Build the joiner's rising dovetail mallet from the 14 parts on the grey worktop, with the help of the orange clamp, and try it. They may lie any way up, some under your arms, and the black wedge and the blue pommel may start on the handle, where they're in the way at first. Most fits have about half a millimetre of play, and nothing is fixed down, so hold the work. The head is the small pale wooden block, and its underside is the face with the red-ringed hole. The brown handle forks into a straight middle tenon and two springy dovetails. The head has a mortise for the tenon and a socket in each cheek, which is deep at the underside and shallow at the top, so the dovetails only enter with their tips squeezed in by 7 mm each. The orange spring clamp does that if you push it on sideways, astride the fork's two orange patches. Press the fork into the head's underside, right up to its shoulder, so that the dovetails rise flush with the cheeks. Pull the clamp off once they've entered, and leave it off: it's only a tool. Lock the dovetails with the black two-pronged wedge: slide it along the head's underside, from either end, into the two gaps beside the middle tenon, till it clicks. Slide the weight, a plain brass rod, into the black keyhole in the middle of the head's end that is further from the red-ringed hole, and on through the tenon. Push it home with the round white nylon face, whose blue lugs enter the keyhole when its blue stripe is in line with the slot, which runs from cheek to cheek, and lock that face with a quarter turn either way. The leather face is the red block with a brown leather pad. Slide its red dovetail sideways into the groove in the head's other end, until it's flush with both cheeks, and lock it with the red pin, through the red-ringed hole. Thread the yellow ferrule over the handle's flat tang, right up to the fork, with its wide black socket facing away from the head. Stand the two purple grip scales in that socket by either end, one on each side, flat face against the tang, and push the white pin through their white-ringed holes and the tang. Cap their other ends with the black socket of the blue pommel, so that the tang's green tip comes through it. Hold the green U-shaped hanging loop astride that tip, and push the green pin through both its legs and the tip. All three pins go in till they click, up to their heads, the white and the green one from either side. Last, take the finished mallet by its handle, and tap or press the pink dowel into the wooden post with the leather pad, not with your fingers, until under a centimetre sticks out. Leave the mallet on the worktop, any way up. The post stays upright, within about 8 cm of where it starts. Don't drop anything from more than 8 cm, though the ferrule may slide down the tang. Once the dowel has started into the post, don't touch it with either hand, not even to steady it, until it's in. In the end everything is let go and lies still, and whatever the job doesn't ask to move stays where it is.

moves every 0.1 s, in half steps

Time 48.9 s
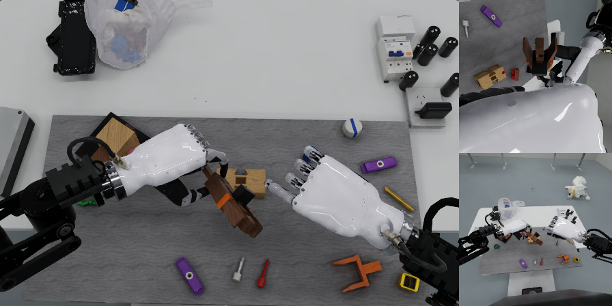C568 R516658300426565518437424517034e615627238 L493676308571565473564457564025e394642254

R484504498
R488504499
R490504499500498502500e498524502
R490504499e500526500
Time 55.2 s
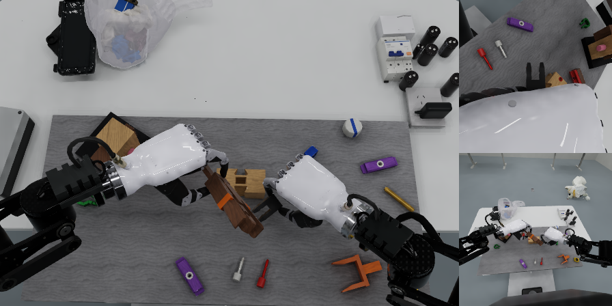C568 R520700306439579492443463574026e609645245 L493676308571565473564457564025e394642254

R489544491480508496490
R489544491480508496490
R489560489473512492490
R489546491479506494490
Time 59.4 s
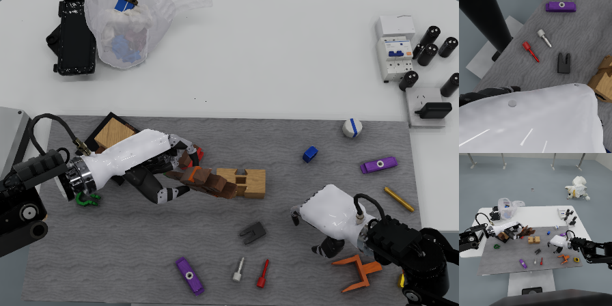C568 R536711293454585474445496583047e613639241 L483675309587533463543487589025e390641249

R527434483513486487500 L495510513478490498490
R521428486515484489500 L501508514478488498490
R507428491515484489500 L505508514476488496490
R494426497515482489500 L507512513476490496490
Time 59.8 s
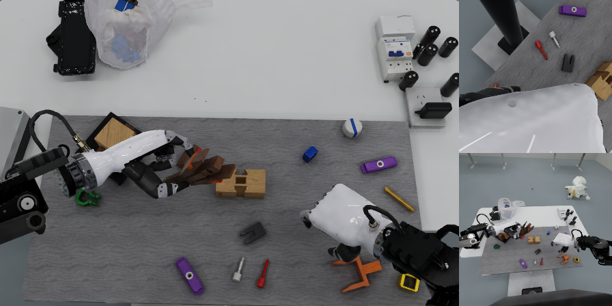C568 R538697290465591477435494576047e616631237 L482677311590525466535503594025e391642250

R486432497515482491500 L507512513480490498490
R480434502513482489500 L511512513478490498490
R472434507513480489500 L515514515474490498490
R471440509513482493500 L515512513478492498490
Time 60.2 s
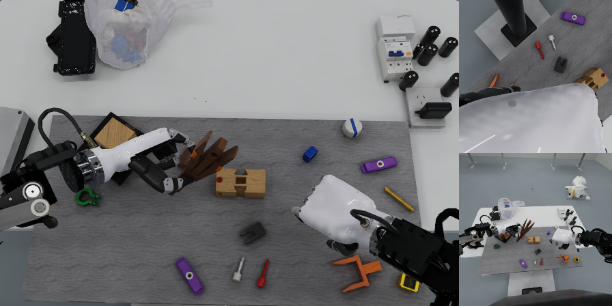C568 R535686290474595481426494567047e615627239 L484680314593519469528518594025e393643252

R471442511515482493500 L519516512476492498490
R467438517521480490500 L523524512472490501490
R473452515517484492500 L521516508480494500490
R473464529519488490500 L529516507478494500490
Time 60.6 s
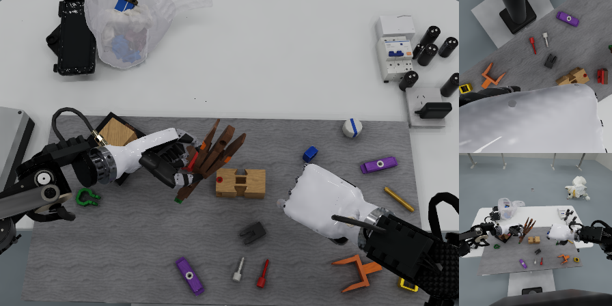C568 R530675293482598489418491557047e612625244 L487683316595514472523533592025e397645256

R472466547525490486500 L537524509470490503490
R477474536517494492500 L533516505478494502490
R477484538517494492500 L538512502478496502490
R475486555525494488500 L546520502470494505490
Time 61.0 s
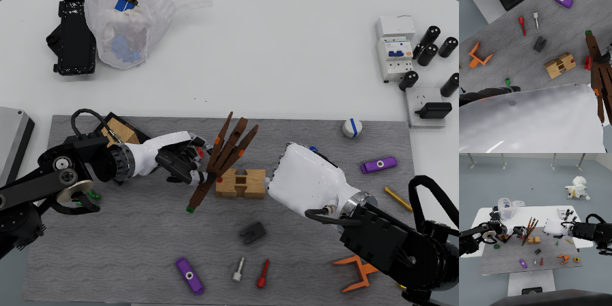C568 R525670302490599504415489551047e607624252 L492688317596511475516551585025e403647260

R478490540519496490500 L540514498480498504490
R486512521508498495500 L549510487480500502490e533482533
R492532521506498497500e487498513 L560514478468498505490e544478538
R495528513e493494509 L547500488480500504490
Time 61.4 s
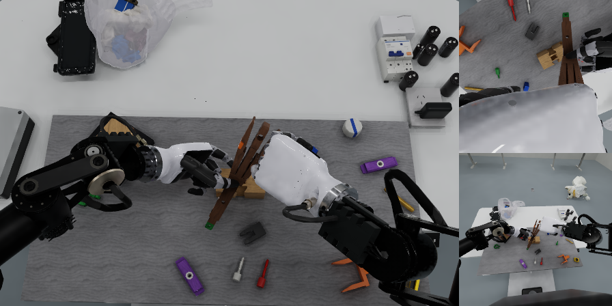C568 R521672309494599513413488548047e603625257 L501692314597509476512568573025e411645267

R500510504 L542492478486504499490
L537496468484504499490
L539494466486504499490e518474520
L532494473488502501490e516466521
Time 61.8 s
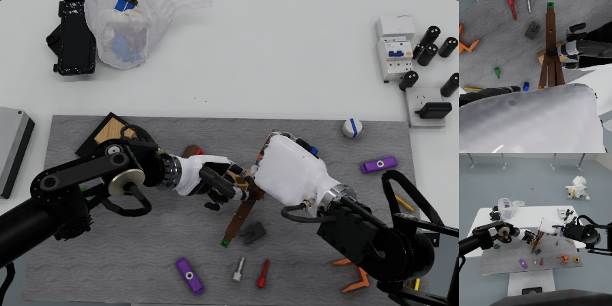C568 R521673309494599514413488548047e603624257 L510692308596505473513576563025e415643270

L519486492
L515490491498502498490
L514496483494504499490
L512494483494504501490e507470511
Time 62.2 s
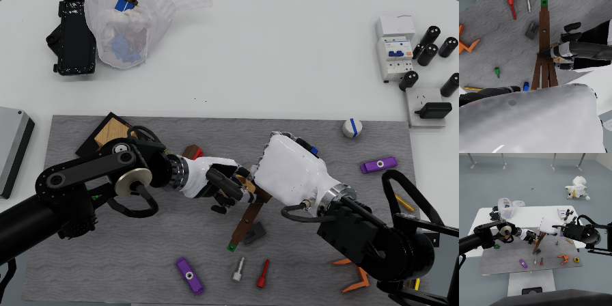C568 R521673309494599514413488548047e603624257 L512690306596505472514578561025e417641271

L511494487e507462513
Re498488502 L508486499502500500490
Re496486502 L508490495500500498490
L505496491498502498490
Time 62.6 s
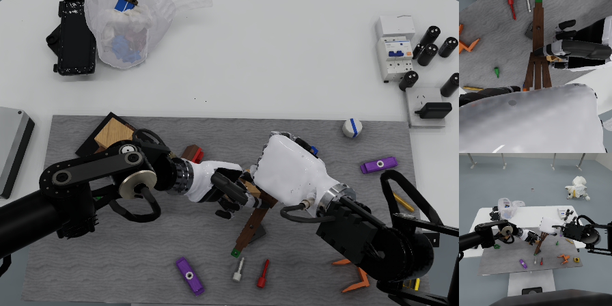C568 R521673309494599514413488547047e602623257 L514689303596504471515579559025e418636273

L505496491e509470509
L505496493496502500490e511462513
L505486506
L503492506
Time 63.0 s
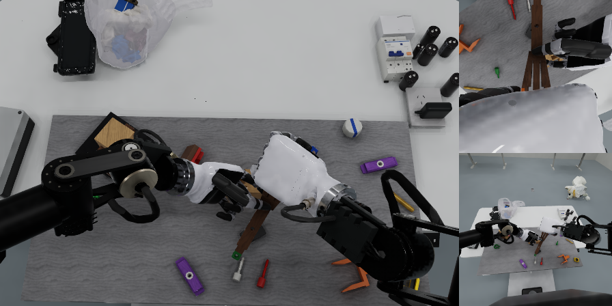C568 R521673309494599514413488548047e602623257 L514688303595503470515580558025e419632274

hold
hold
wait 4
R498514502500502500500
R498524504
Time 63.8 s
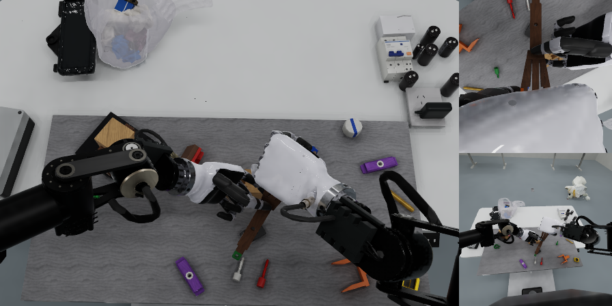C568 R522674310494599514413488549048e602623257 L515688302595503470516580558025e419632274

R496528500500502500500
R498524500
R496520498
R496518498
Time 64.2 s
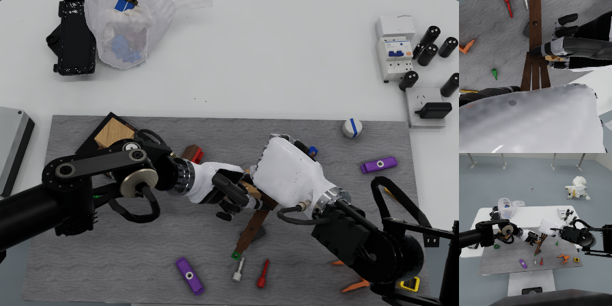C568 R521678310494599515414487549048e602625258 L514689303595504470515580557025e419632274

R498520498 L504498500
R500522498 L504496498
R500524498 L506494495
R502522496498500498460 L508492495
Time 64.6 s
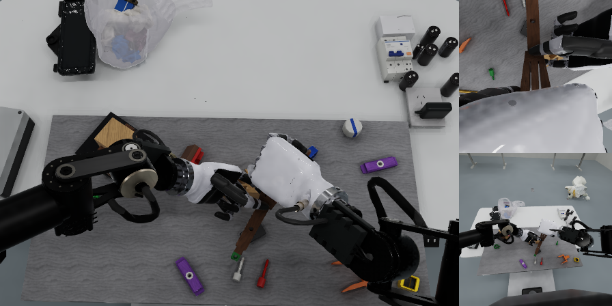C568 R521679312493598517414486549043e601626259 L514690303595504471514581557025e419632274

R503520492496500498460 L506492497
R501514492496500498467 L502496500
R501512492496500498467 L502496500
R499512492496500498467 L502496500
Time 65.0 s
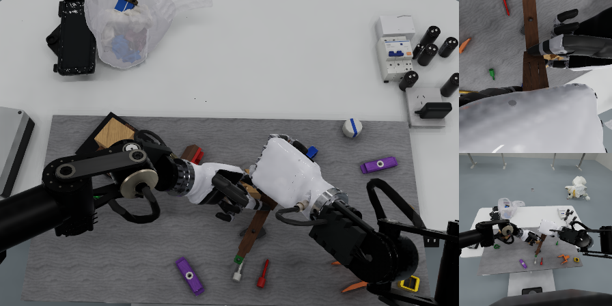C568 R521680312494598517414486550038e601627259 L514689302595504470515581557025e419632274

R499512492 L502496502
R499512492 L502496502
R499512492 L502496500
R499512492 L502496500
R499512492 L502496500
R499512492 L502496500
R499512492
R499512492
R499512492
R499512492
R499512492
R499512492
R499512492
R499512492 L502496502502500498515
R499512492 L502496502502500498515
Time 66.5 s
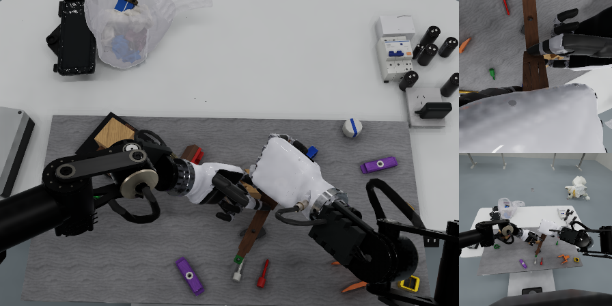C568 R521680312494598517415486550038e601627259 L515688302595503470516580558028e419632274

R499512492 L502496500500500498511
R497510492 L494508503
R497508492 L494508503
R497508492 L496506502
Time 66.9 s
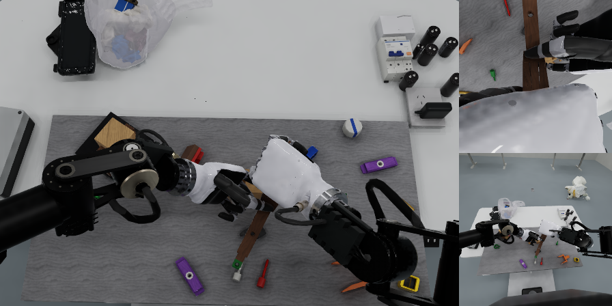C568 R521681311494599516414487550038e601627259 L515688302595502469517580558031e419632274

R499506494 L496506502
L496506502
L496506502
L496506502
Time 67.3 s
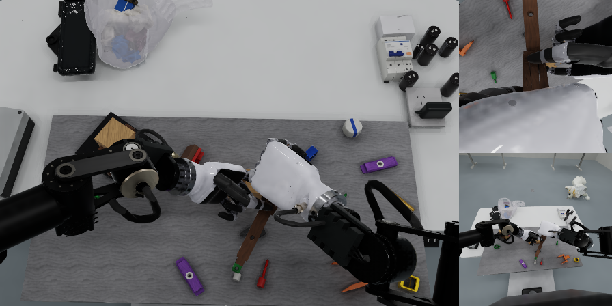C568 R521682310494599515414488550038e601627259 L515688302595502470517580558031e419632274

L496504500
L498504498
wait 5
L484500505500500502507
L473500511500500502507
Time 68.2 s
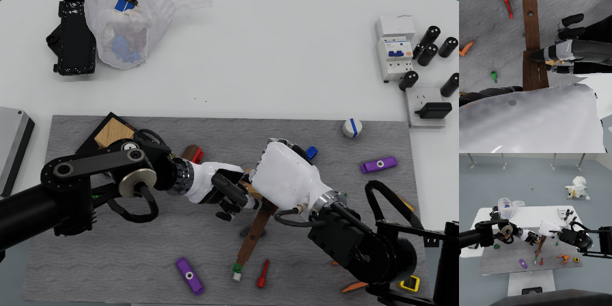C568 R521682310494599514414488550038e601627259 L513688303595503470516580557033e418632274

L469498515500498500505
L481500510e494476503
L485500507e498472504
L487488513
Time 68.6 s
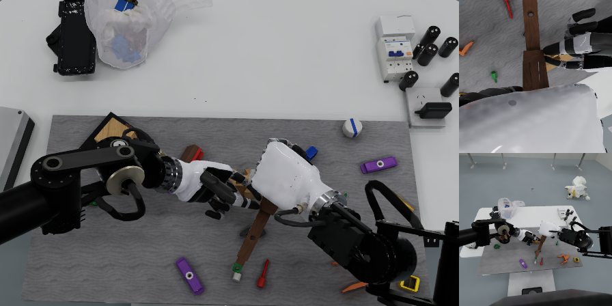C568 R521682310494599515414488550038e601627259 L509689304595503470516581557034e417629274

L485492513
L487496509
L489498507e500480502
L489498507e502478504
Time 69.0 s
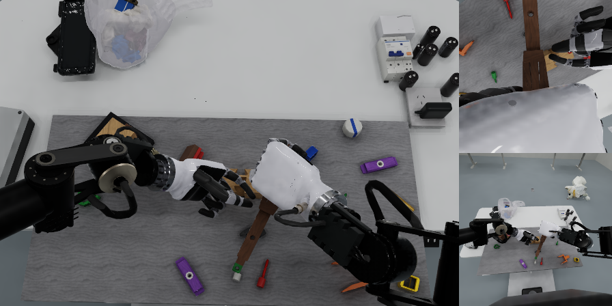C568 R521682310494599515414488550038e601627259 L507689305595503470515581557034e416627274

L491490513
L493494509
L494498505
L498498504
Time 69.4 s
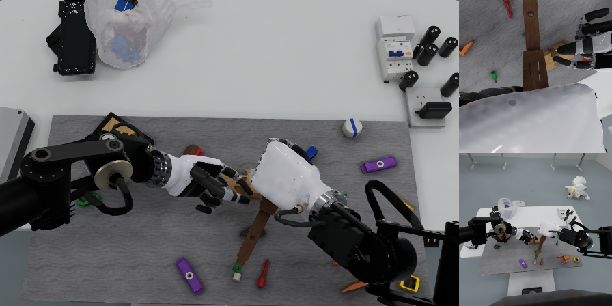C568 R521682310494599515414488550038e601628259 L506689306595503470516580557034e416625274

L498498502
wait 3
R498506496491506511490 L492486499506502497500
R495510494484514524490 L482474496510502495500
R497516494481518528490 L478468496509500493500
R497516492479518528490 L478466498509500493500
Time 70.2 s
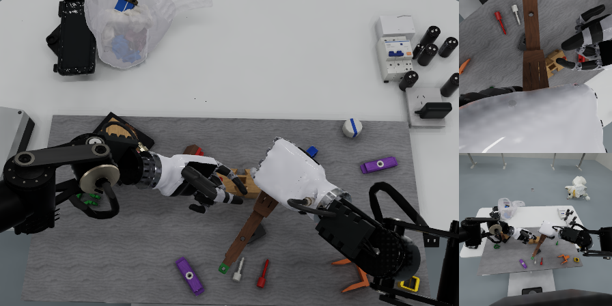C568 R520684309479598505422480559038e603631257 L502684305595501469519576562034e411623272

R497516492479518528490 L480464500512500495500
R497516492479518528490 L482462500512500495500
R497518492478518526490 L482462502512498495500
R495518494478518526490 L482462502512498495500
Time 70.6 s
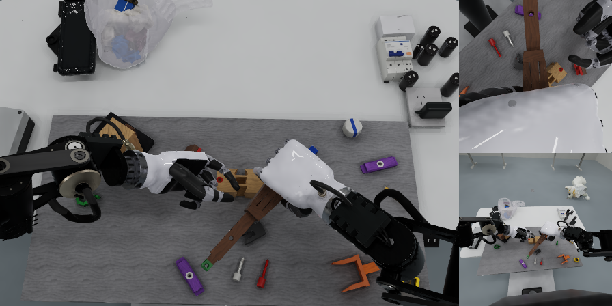C568 R518686307460592494434476572038e605635254 L499677304595500469522571567034e406619269

R495516492479518528490 L484460503512498495500
R495516492479520528490 L486462505514498497500
R495518494478520526490 L487462509516498497500
R493518493478518526490 L487460509516498495500
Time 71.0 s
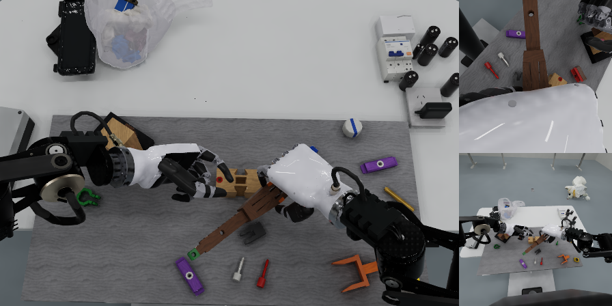C568 R517689306442580488450476583038e607639251 L496670305595500470523563574034e402616265

R493516493478518526490 L489462513517496492500
R493518493476520526490 L491464515519494492500
R491518493476520526490 L492464517522492494500
R489518493478520526490 L492464517521492492500
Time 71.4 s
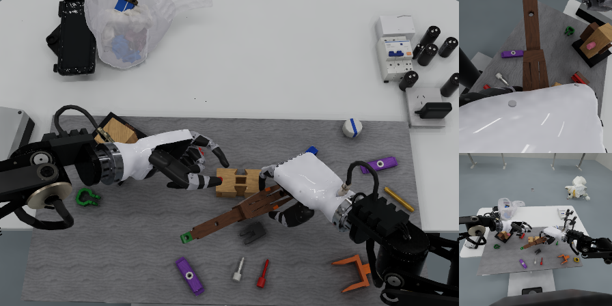C568 R515692305426565486467482593038e607643249 L495663308597500474523550583034e398615262

R489516493478520526490 L487460515527490491500
R489516493476518524490 L483458516531486491500
R487516493476518524490 L468464519529482493500
R485516493478520526490 L454472522530480495500
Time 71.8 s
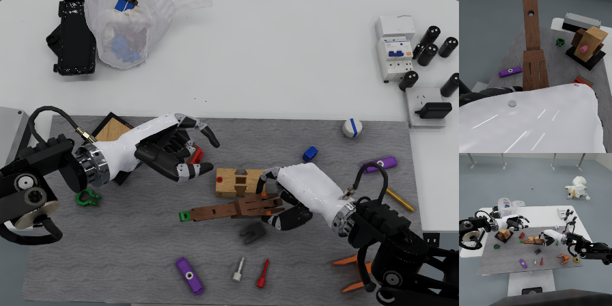C568 R513695304413549489483492598038e607648247 L491655312599499484516529594034e393614256

R485518491476520526490 L439496516530478499500
R485518491476518526490 L430520506526478504500
R490510497487510515490 L456520500512486503500
R487510495489508511490 L479534488504492502500e487520485
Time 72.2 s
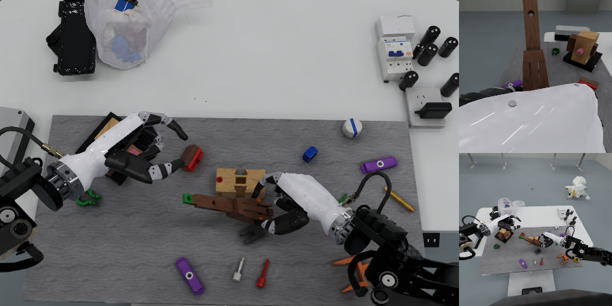C568 R511697302407536492493503600038e606653245 L481656314600502495504515599034e388614250

R484510496485512515490 L490554475502494504500e491530491
R483514494484514518490 L485570469499492506500
R477512492483512516490 L497570472498494504500
R471512491483512516490e485518507 L510568475496496502500
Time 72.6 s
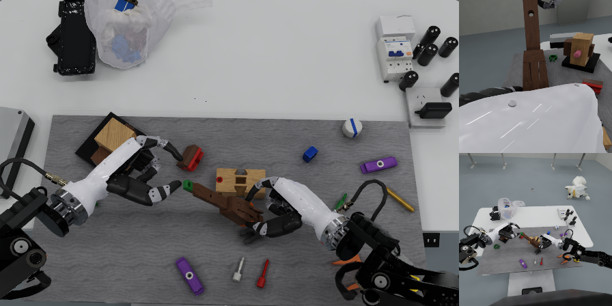C568 R507699302403523499502514599038e604657244 L479669309600506501499512599034e387620250

R469512491483512516490 L518572472496496502500
R479512492489506509490 L514548481
R489506495496502504490 L518544482494498501500
R498504496 L519544486
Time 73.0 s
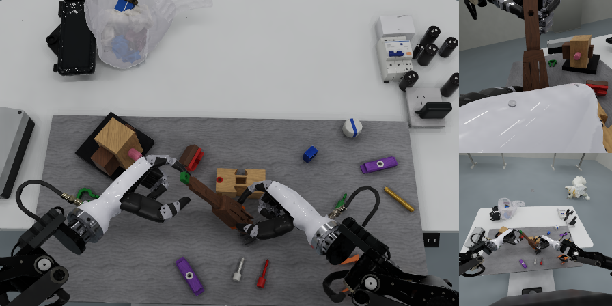C568 R504701301402518502506519598038e602659245 L481680305600508503496513599034e389627252

R498502496 L520546482496498500500e508550503
R498502496e501488510 L517538486e506548495
R498502496e501486512 L509542485492496501500
L505522491
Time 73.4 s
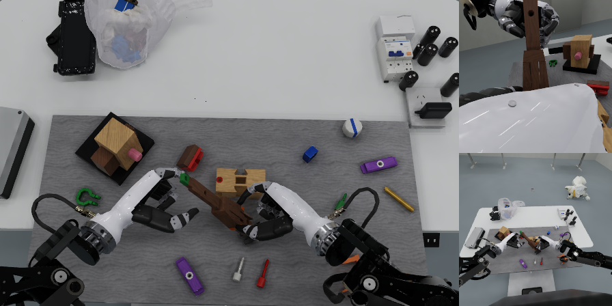C568 R504701301402518502506520598038e602658246 L484686303600508505494515599034e391634253

L511510493
L516510495
L516510495e503528494
L512510495e501530490
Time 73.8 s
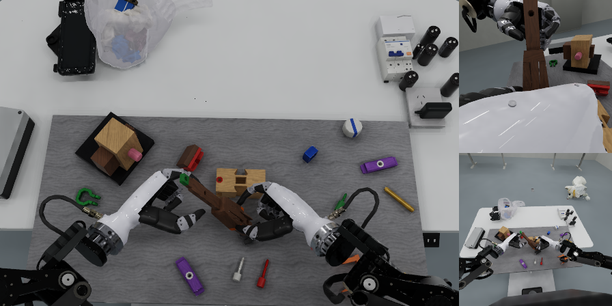C568 R504701300402518502505520598038e602658246 L486687303600508504494514599035e392637253

L507518491
Re501486510 L509512493
Re501486512 L512506497
L510506497
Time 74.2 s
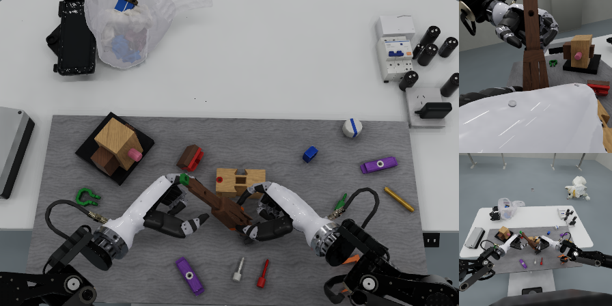C568 R504701300402518502505520598038e602656247 L488689302600508505494515599035e392640253

L506506497e499520490
L502504498e497518488
L499510494
L500504498
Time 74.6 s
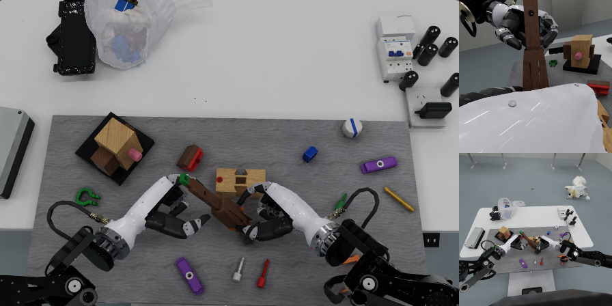C568 R504701300402518502505520598038e602656248 L488690301600508505494516599035e392642252

hold
hold
hold
hold
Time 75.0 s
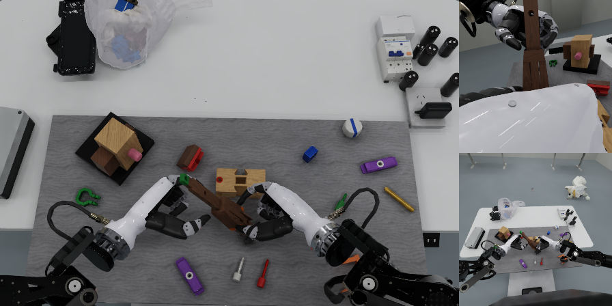C568 R504701300402518502505520598038e602656248 L489689301600508505494516599035e393642252

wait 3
L508506501504502498507
L514510503508506497507
L516512501508506497505
L514510501506504499500e507530489
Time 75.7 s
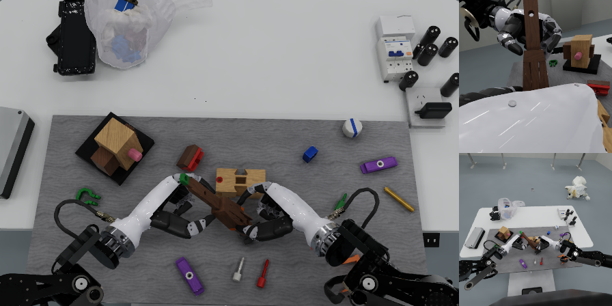C568 R504701300402518502505520598038e602656248 L491691302600507502498510599038e394645252

L512508499504504500500e505530486
L507514493
L508508497
L510500501
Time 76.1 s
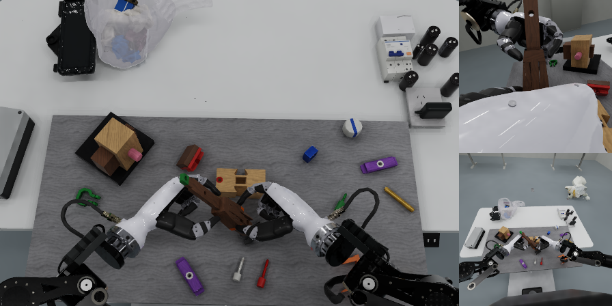C568 R504701300402518502505520598038e602656248 L493692302600507500499510600038e395648250

L510500501e505520489
L506498499502500500460e503518488
L501508494498500498460
L498506498498498500478
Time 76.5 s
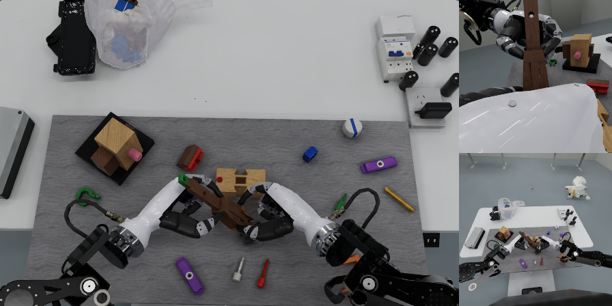C568 R504701300402518502506520598038e602656248 L494691302600506500499509600026e395651249

L498504500498498500478
L498504500498500500478
L498504500
hold
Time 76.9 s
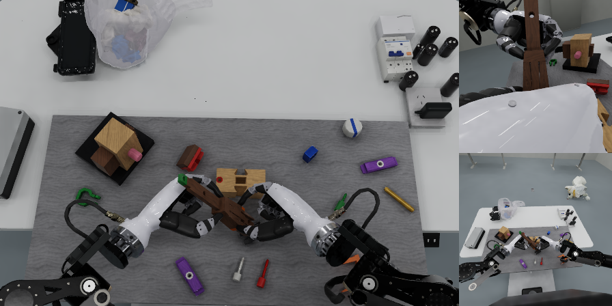C568 R504701300402518502506520598038e602656248 L494692302600506500499509600026e395651249

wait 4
R498498500500500500523
R498498500500500500523
R498498500500500500519
R502504502498500500505
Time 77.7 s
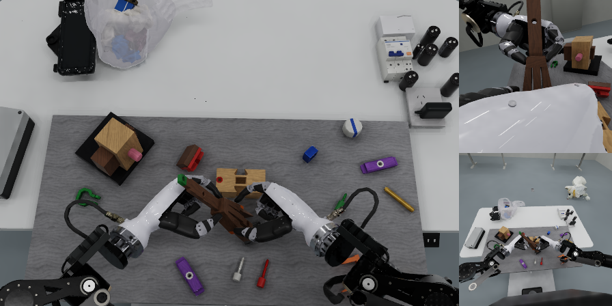C568 R503700300401517501505520598051e602656248 L494693302600506501499510599026e395651249

R504506502 L502496500
R504504504 L502496500
R504502502
hold
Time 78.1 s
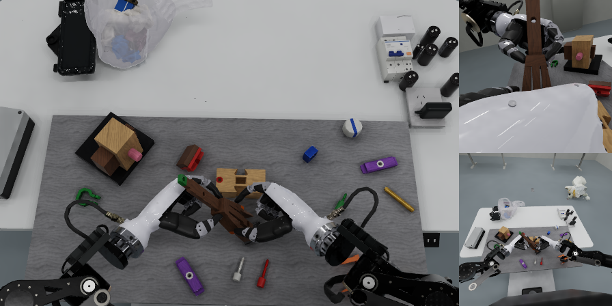C568 R503701300402517501505520598051e603655247 L494692302600506501499510599026e395651249

hold
R528496501
R554492501
R570498496503498494478
R573504491505494491478
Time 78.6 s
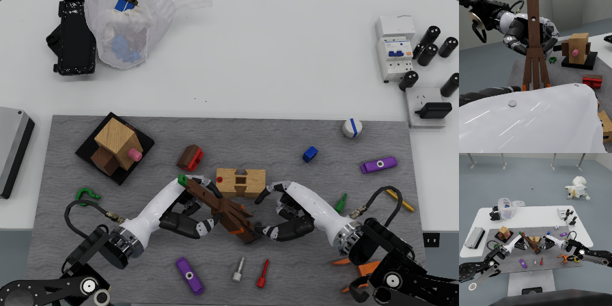C568 R514700300402519500504519598039e608651243 L494692302600506500499510600026e395651249

R556504493503494494490
R555514491507492487500
R559524484510486483500
R557528485506488483500
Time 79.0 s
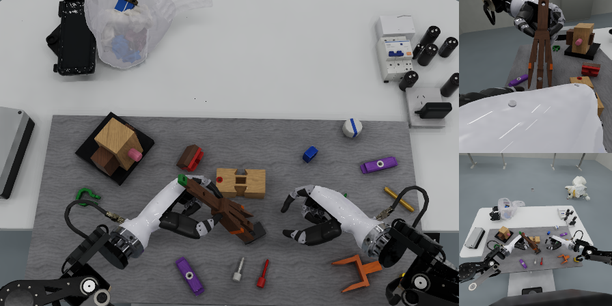C568 R525703298404528494498513599033e613644237 L494692302600506500499510600026e395651249

R557528483506486483500
R560530480510482481500
R553526485506488483500
R551526483506488483500
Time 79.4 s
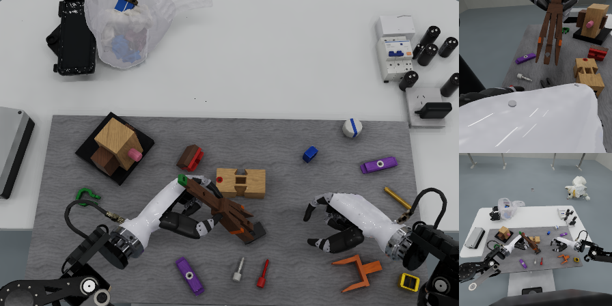C568 R536707295409540487489507599033e616640234 L494692302600506500499510600026e395651249

R556530479510482481500
R549526483506486483500
R549526483506486483500
R556530481508482481500
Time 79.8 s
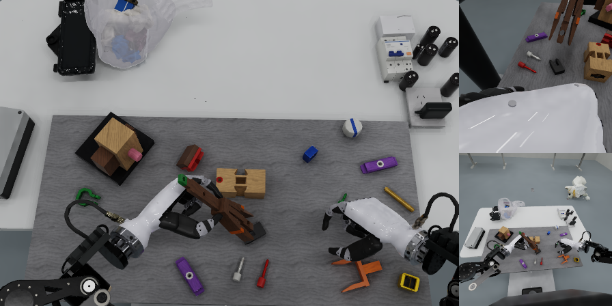C568 R546712292417552480477502597033e617636231 L494692302600506500499510600026e395651249

R549526483505488486500
R549526483507488485500
R556530479508482481500
R549524483504486484500
